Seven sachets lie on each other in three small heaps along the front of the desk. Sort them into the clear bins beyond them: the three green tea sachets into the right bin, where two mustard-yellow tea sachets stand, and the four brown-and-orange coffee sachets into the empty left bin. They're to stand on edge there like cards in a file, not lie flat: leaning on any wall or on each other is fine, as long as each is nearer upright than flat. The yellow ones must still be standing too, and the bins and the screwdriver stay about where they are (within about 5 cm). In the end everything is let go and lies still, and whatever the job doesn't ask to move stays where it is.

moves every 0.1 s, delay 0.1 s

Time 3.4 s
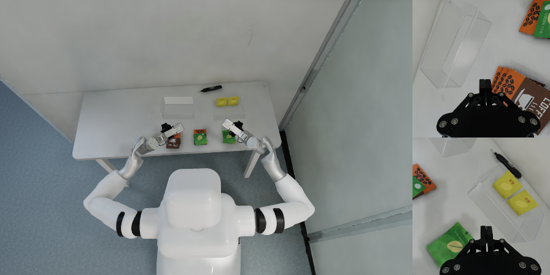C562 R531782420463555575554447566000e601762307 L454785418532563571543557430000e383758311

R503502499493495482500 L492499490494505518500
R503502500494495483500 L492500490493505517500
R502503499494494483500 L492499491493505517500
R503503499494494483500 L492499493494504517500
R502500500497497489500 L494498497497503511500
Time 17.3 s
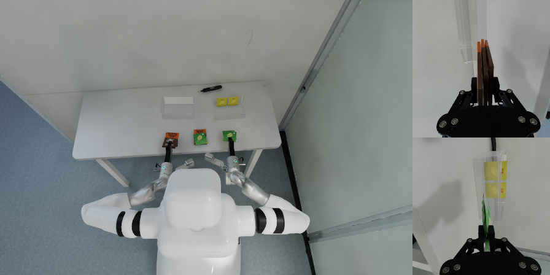C562 R531792405498529596500404529006e596770292 L451792397503527596499596473020e380761299

Re492508491 L500492505
R501502500 L500495502e501502497
Le501504495
hold
hold
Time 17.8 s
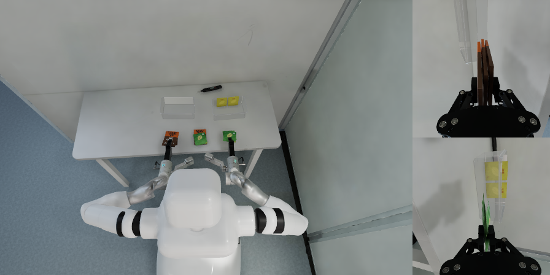C562 R531792405498529596500404529006e595772291 L451790399503529596498596471020e380760300

hold
hold
hold
hold
hold
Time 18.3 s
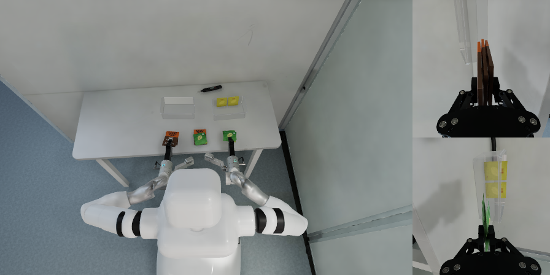C562 R531792405498529596500404529006e594772292 L452790399503529596498596471020e380759302

R499497504497500499495 L499495507497499500490
R498493509494500499495 L498491513494499500490
R497482519493499500495 L498480522492500500490
R496479524491499500495e493498533 L497476527490500500490
R497477524492499499495e490498533 L496472530492499501490e503486525
R496478524491499500495 L495473530491499501490e506488525
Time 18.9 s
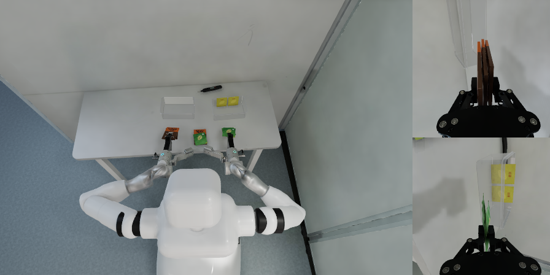C562 R529789411497544590498410544006e593770302 L451785407503544590498590456020e380754311

R497478526490500499495 L497474530490499500490
R496475528491500499495 L496471533490499500490
R497482518496499500495 L497480522495499500490
R497485518494499500495 L496481522495499500490
R496487522488499499495 L497486526488500500490
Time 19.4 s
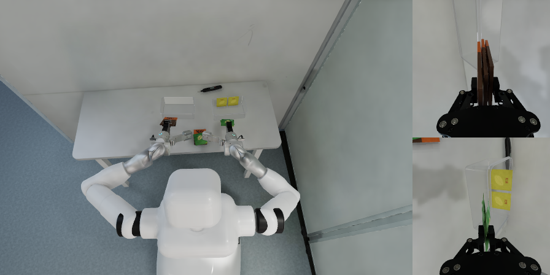C562 R527781421496559581496419558005e588765320 L450775419502559581498581441020e383746324

R497480525491500499495 L496480529490499500490e514482526
R497483526489500499495e492466540 L496482531489498500490
R495488528485499499495e489458543 L497487534485499500490
R500486524492499498495 L498488526490499500490
R499488523491500499495 L498488525490499500490e517469523
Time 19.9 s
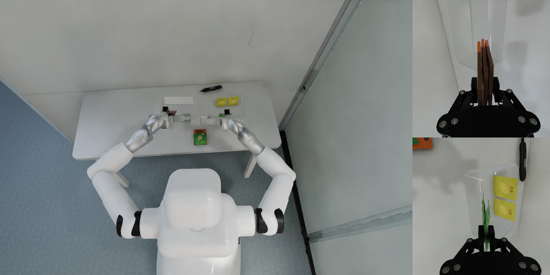C562 R525776432496576565494435575005e582751339 L448769433501576565498565424020e392736337

R496492524485499499495 L498493529485499500490e527460528
R501486524492500498496 L494487527491498501490
R502492522491500498496 L497496522491499501490
R497502522485499499496e468457523 L498508522486499500490
R501508522487500498496 L499520519487498500490e538480518
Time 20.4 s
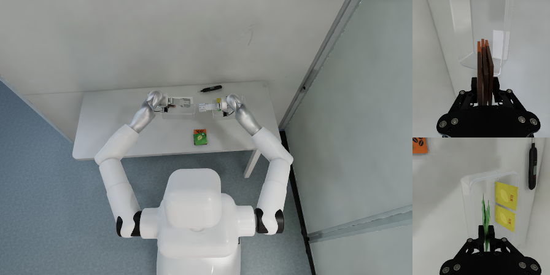C562 R522774442494589546491454588005e574734350 L447768445501589547498547412020e403724347

R505519515489501497496 L501529511490499500490e532488512
R503521507491501499496 L496525506493499502490
R502521504494501500496e483491504 L498526503495499501490
R503525502495500499496e486494503 L501532500495499500490
R506522501498500497496 L500530498496499500490
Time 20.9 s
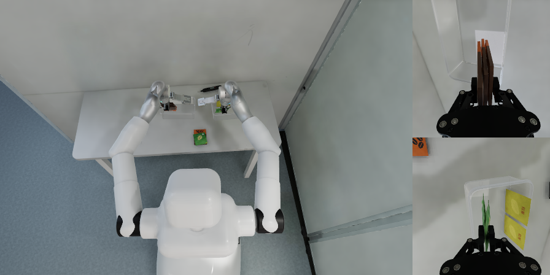C562 R522786447496596529490471595005e560726356 L446782449500595532499532405020e417721353

R502515499 L500521497e502501500
R501510498 L500512498e498496500
R501506500 L494505500
R501502501500500500514e502495501 L495501501500499500514
R501501500500500500509e502494501 L497501500500499500510
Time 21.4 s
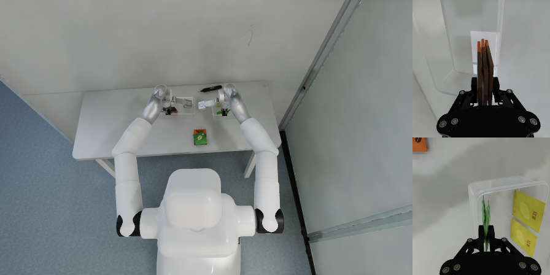C562 R522791446496596529490471595006e558727356 L447788448500595531499531405021e419722353

R505497502501501499506 L497500500500499500508
R503497502 L498500500
R500498501 L497501500
R500499500 L497501500
R500498500 L498500500
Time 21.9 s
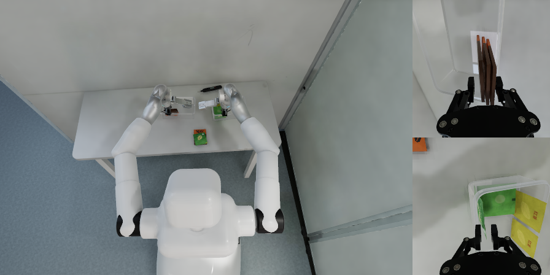C562 R522791446497596529490471595014e559725356 L447788449500595531499531405029e419722353

R501497500 L499499499
R501491498 L499494498
R501486495 L500490497
R499478492 L498481495
R496475488e517480499 L497475492e485478497
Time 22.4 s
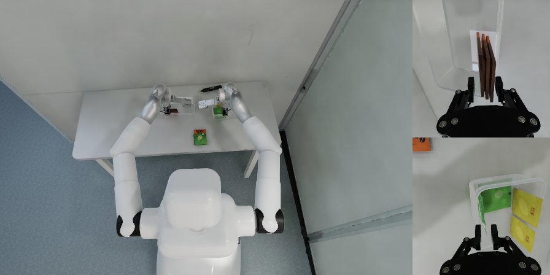C562 R523786445497596529490471595014e561724356 L446785447500595531500531405029e417720353

R496481491e513480499 L494475494e486476496
R502489496 L489480498
R500495496 L491486498
R498496496 L494489497
R499497497e503488500 L496491497
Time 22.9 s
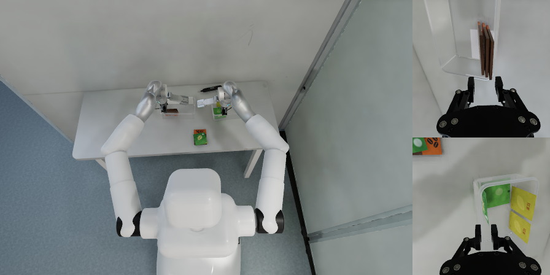C562 R521779441497596529490471595014e566718356 L443776445500595531500531405029e412713351

R500498498e502486500 L497493498e497486498
R504498501 L498494499e498484498
R502500500 L493492500
L495493499
L497494498
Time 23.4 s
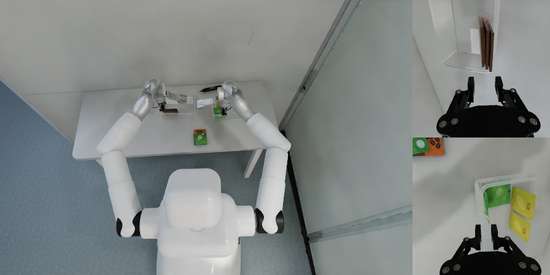C562 R521779440497596529490471595014e567714356 L442772444500595531500531405029e410708350

Re500491500 L499497499
Re500491500 Le500493499
R504499502 Le500494499
L499498501
R499502499
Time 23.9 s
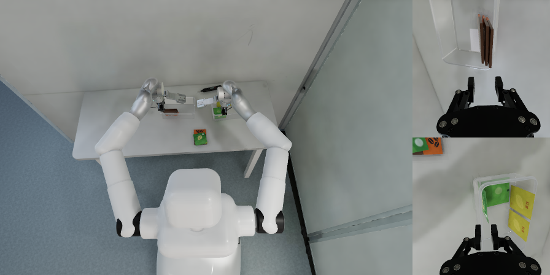C562 R521778441497595530490470595014e567713356 L441771444500595531500531405029e410706350

R499502499
hold
hold
hold
hold
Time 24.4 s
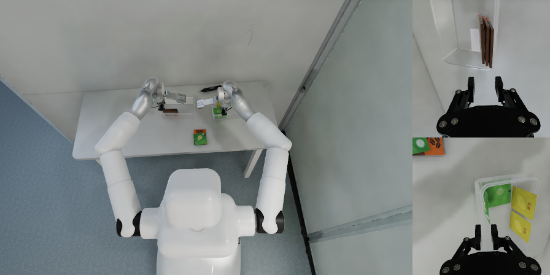C562 R521779440497596529490471595014e567713356 L441771444500595531500531405029e410706350

hold
hold
R500500501500502501536
R500500502500505503536
R500502505501510506525
R501504507501514509507
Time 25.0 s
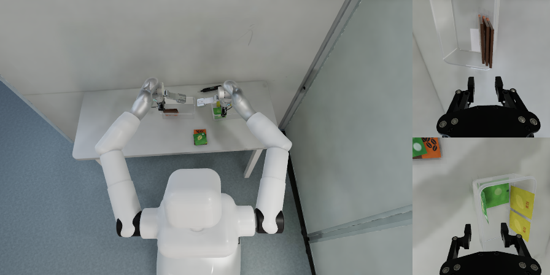C562 R521778441495595530496470595046e567713356 L441771444500595531500531405029e410706350

R502505508501516510500e505503499
R502505508501517510500e505504499
R506504509501517508500
R502505508501517510500
R501505508501517510500
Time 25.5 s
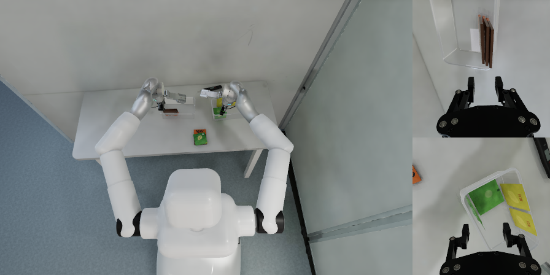C562 R521780446489593535529469591050e570716355 L441771444500595531500531405029e410706350

R502505507500517510500
R501505507500516510500
R501505508501517510500
R502505508501517511500
R500506506500516511500
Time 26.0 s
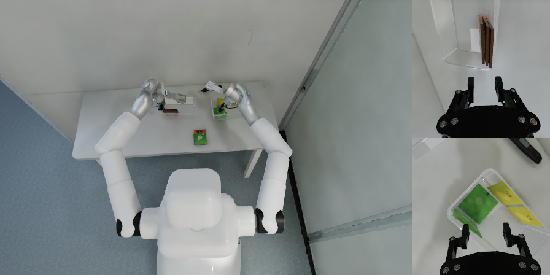C562 R522781452484589543563476574050e571726354 L441771444500595531500531405029e410706350

R501506507500517511500
R499505507501517511500
R499505506501516511500
R498506506500516511500
R503505508500517509500
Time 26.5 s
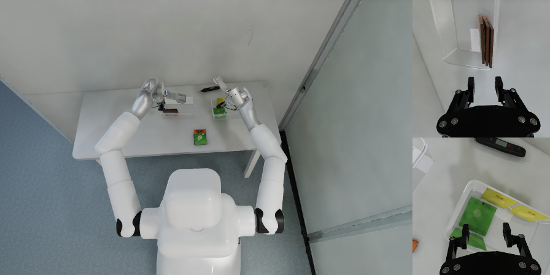C562 R521782456481585550584488553050e569736352 L441771444500595531500531405029e410706350

R504506508501517509500
R501506507501516510500
R499507506500516511500
R499507506500516511500
R499509506500515511500e491513496
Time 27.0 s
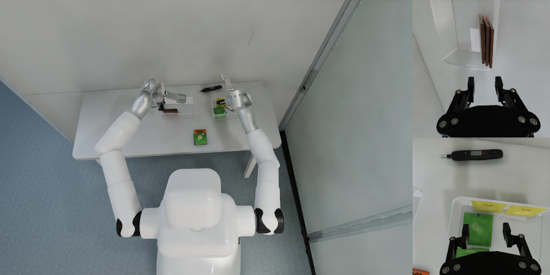C562 R523784461484580558597502524050e564744350 L441771444500595531500531405029e410706350

R499517506500511508500e498506498
R503525506500507503500
R501530503499503501500
R499528501
R500523501
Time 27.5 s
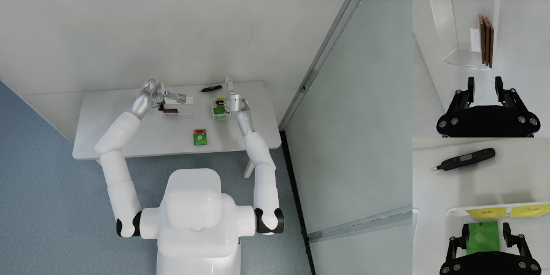C562 R522792465485578561599512510050e561748349 L441771444500595531500531405029e410706350

R501517500
R500513500
R500511500e502496502
R500510500e503495502
R504508501
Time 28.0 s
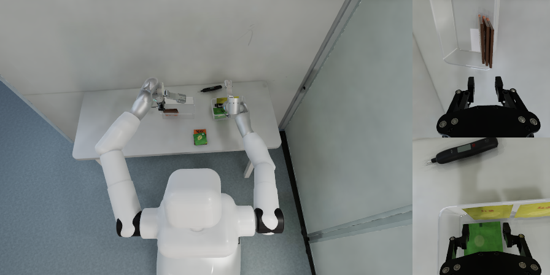C562 R522800465484578560599512510050e560747349 L441771444500595531500531405029e410706350

R502508500
R501506500
R500506500
R500507500
R500504499
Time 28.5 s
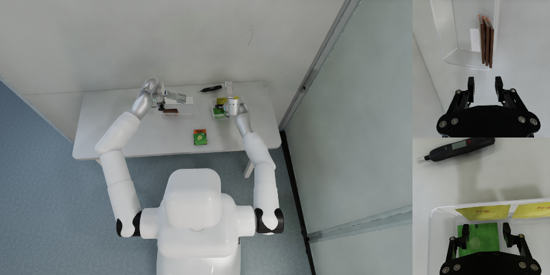C562 R522803466485578560599512510050e560747349 L441771444500595531500531405029e410706350

R500502499
hold
R500502499
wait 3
R498503498
R496505498
R496504498
R498504499
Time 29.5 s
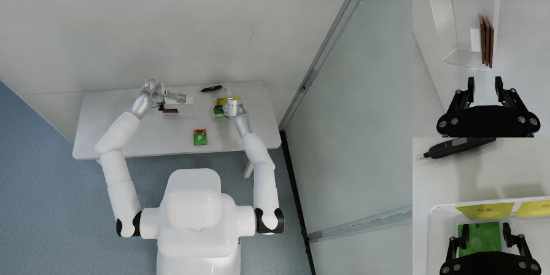C562 R521804465485579560599511510050e560747349 L441771444500595531500531405029e410706350

R500504500
R500504500
R500503500
hold
R500502500
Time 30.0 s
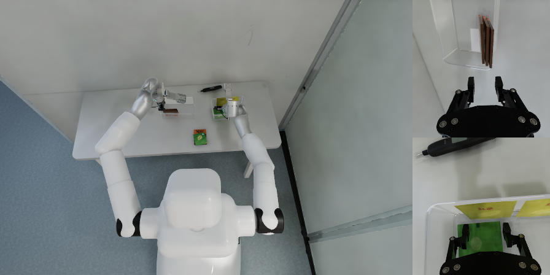C562 R521806465485579560599511510050e559748349 L441771444500595531500531405029e410706350

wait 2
R500501500
hold
R500502500
hold
Re503496501
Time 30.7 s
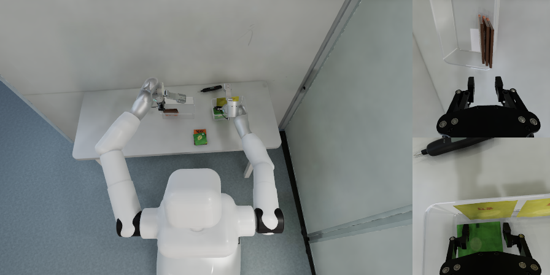C562 R521807465485579560599511510050e559747349 L441771444500595531500531405029e410706350

R500501500e504496501
R504500501
R501500500
R500501500
R500502500
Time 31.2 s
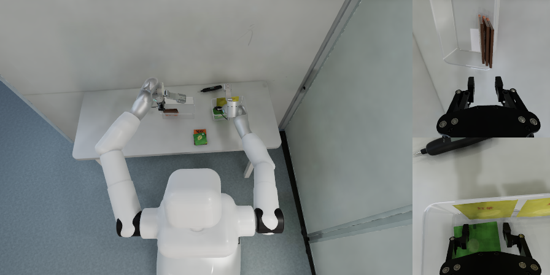C562 R521807465485579560599511510050e560747349 L441771444500595531500531405029e410706350

hold
R500502499
R500502499
R500503499
R500503499
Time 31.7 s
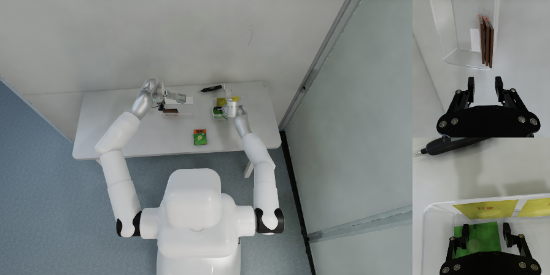C562 R521807465485578560599511510050e560747349 L441771444500595531500531405029e410706350

R500500500
hold
hold
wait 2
R499500500500500500495
R499500500500500500495
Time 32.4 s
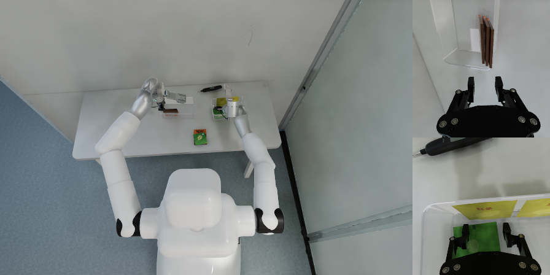C562 R521807466485578560599511510049e560746350 L441771444500595531500531405029e410706350

hold
hold
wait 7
R500500500500500500493
R500500500500500500493
R500500500500500500495
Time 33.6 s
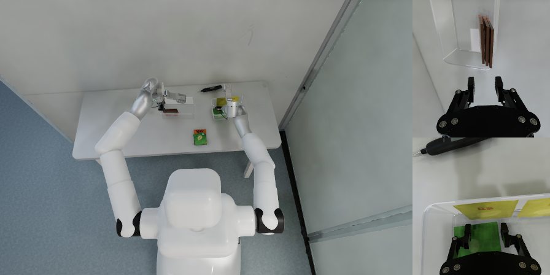C562 R521807465485578560599511510042e559746350 L441771444500595531500531405029e410706350

hold
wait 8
R501500500500500500494
R501500500500500500494
hold
hold
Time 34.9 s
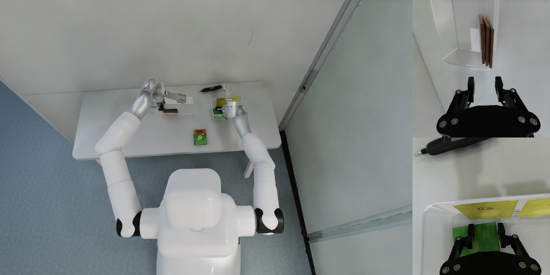C562 R521807465485578560599511510034e559746350 L441771444500595531500531405029e410706350

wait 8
R497501500
R494501499
R493499499
R493498499
R493494499
R493490499
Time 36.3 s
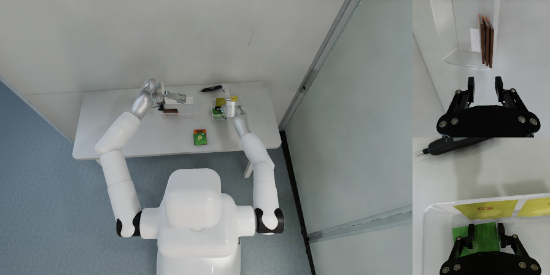C562 R520807465485579560599511510034e559747350 L441771444500595531500531405030e410706350

R492487499500499500495
R492485499500500500495
R491483499501500501495
R489483499
R490487498500500504500
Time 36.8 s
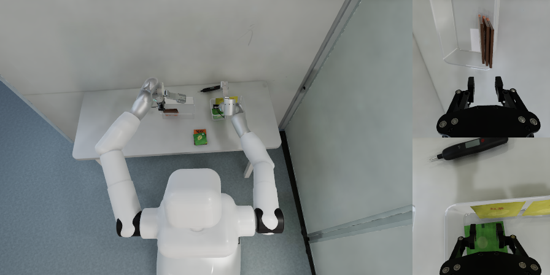C562 R516799464485578560599511510028e559746350 L441771444500595531500531405030e410706350

R490488498499500506500
R492490498499500507495
R493491498500500508495
R493494498499500508495e509499499
R493495498499500509500e508498500
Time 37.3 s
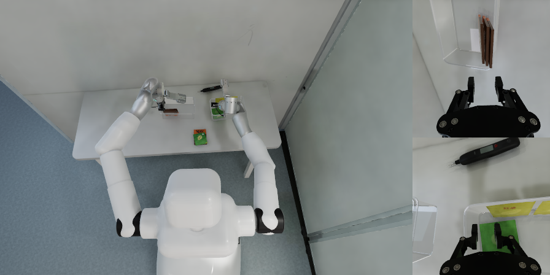C562 R511795463475577559597524510023e560747349 L441771444500595531500531405030e410706350

R497496500500500507500
R497500500500500507500
R498503500499500506500
R499503500499501504500
hold
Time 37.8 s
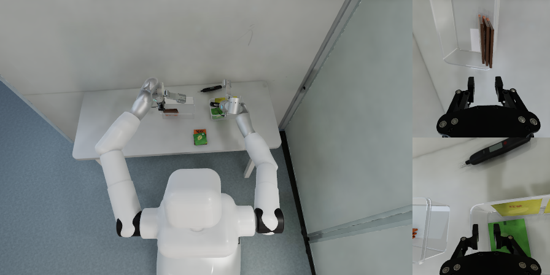C562 R509794463466574558593535510022e563747349 L441771444500595531500531405030e410706350

hold
hold
hold
R499495500500500498500
R499490500501499495500
R492480502502499490512
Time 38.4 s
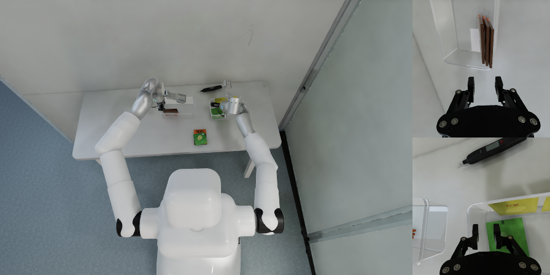C562 R510794462467575558594534509022e562747349 L441771444500595531500531405030e410706350

R487476503502499485512
R480484502502498486508
R483498503502499488500
R493512502501500493500
R499516501
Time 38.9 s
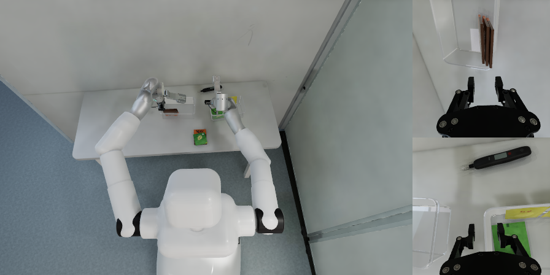C562 R504789463483578560599513511033e555742352 L441771444500595531500531405030e410706350

R508513500e507498501
R512509499e511497501
R515501501
R510498499
R509500497
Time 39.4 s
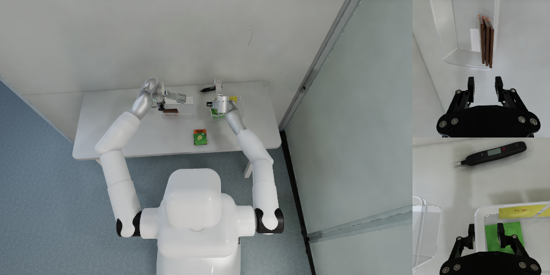C562 R507793463484578560599512511033e557742352 L441771444500595531500531405030e410706350

R511501497
R510501497
R510501497
R508501497
R506501498
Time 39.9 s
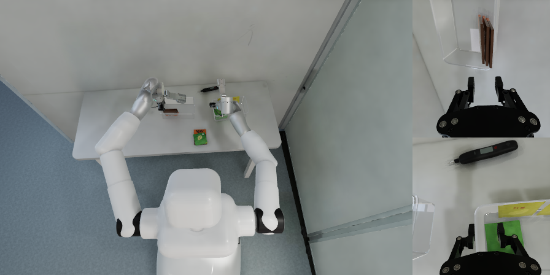C562 R512793462484578560599512511033e562744350 L441771444500595531500531405030e410706350

R501499499
R499497500
R497490500e501491504
R495482500e501489505
R508479503500499498508
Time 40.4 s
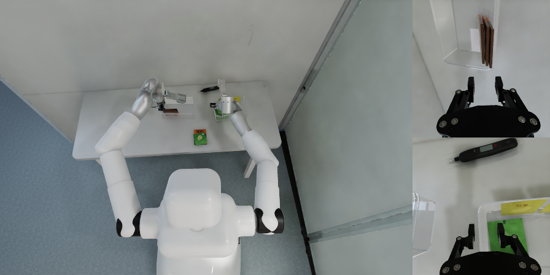C562 R512791461484579560599512511033e563743351 L441771444500595531500531405030e410706350

R516483502499498499508
R528493503499498500506
R532503503498497500500
R527516503
R518522503
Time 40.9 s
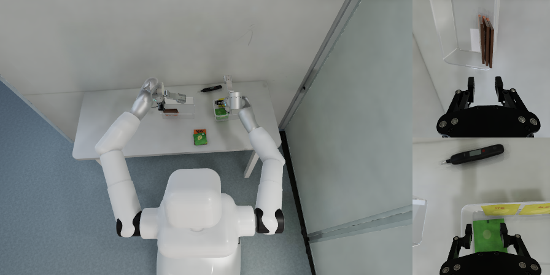C562 R522788462482580557598512515041e568739351 L441771444500595531500531405030e410706350

R508517500
R505517500e500497501
R501516501e498497502
R504516501
R502512501
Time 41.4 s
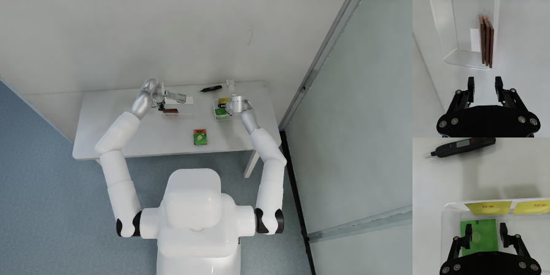C562 R525797463482580557598512515041e570739351 L441771444500595531500531405030e410706350

R500512500
R499510500
R499509500
R500508500
R500507499
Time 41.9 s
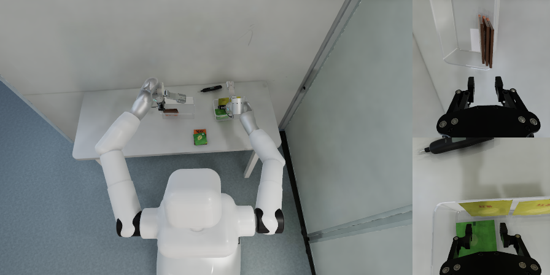C562 R525802463482580557598511515041e568740351 L441771444500595531500531405030e410706350

R500506499
R499506500
R499504500
R500502499
hold
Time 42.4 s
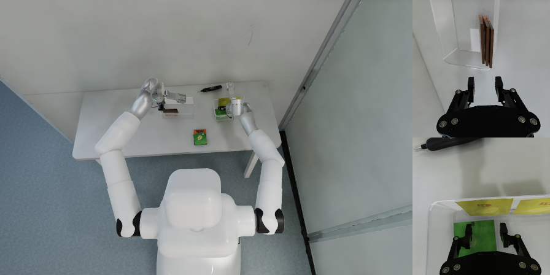C562 R525804463482580557598511515041e568740351 L441771444500595531500531405030e410706350

hold
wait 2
R499503501
R497505502500502500500
R496505502
R496505500
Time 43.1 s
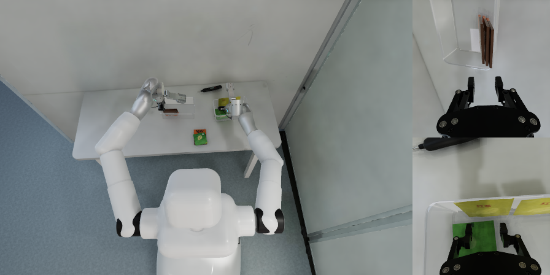C562 R525805463483580557598511513041e567741351 L441771444500595531500531405030e410706350

R499506500
R499505500
R498504500
R499502500
R499502500
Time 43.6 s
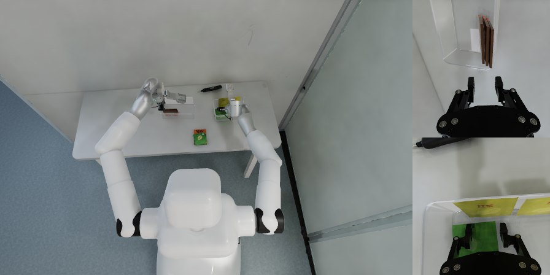C562 R524807464483580557599511513041e565741351 L441771444500595531500531405030e410706350

hold
hold
hold
hold
R499500499500500500490
R499500499500500500490
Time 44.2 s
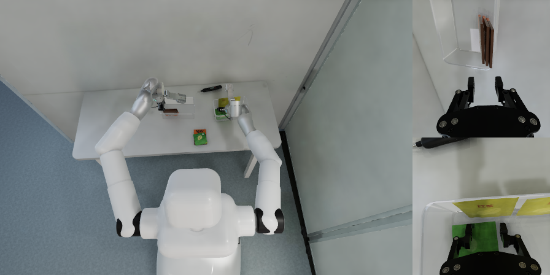C562 R524807464483580557599511513039e565741351 L441771444500595531500531405030e410706350

R499500500500500500493
hold
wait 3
R499500500
R497500500
R495499500
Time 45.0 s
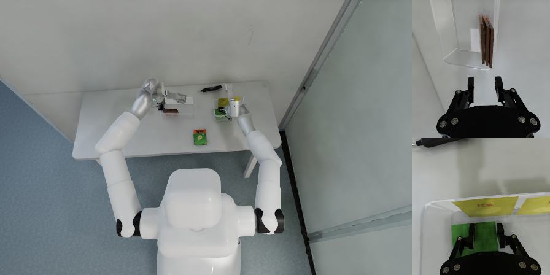C562 R524807464484580557599511513032e565741351 L441771444500595531500531405030e410706350

R494497499
R493492499
R492489499
R490485499
R488482499
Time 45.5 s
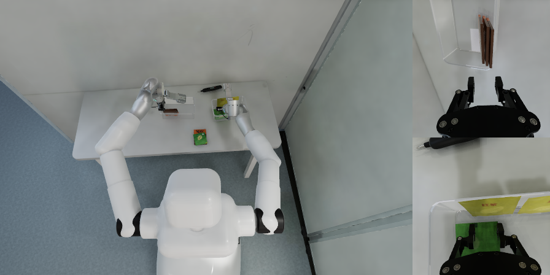C562 R521805463484581557599511513032e564741351 L441771444500595531500531405030e410706350

R486482499500500501489
R485483499500500501489
R485484498500499504493
R485485498500499507500
R490489498499500509500
